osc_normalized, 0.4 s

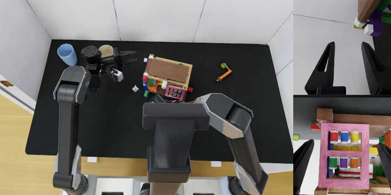R 333 -67 77, 69 -17 -70, 24 97 0, 94. L 500 109 176, 30 -95 -2, -18 -4 -98, 41. Camera -30 40 968, 39 1 -92, 1 -100 -1

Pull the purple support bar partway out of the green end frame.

[0.000, 0.000, 0.000, 0.000, 0.000, 0.000, -1.00, -0.040, -0.020, -0.182, 0.020, -0.266, -0.051, 0.12]
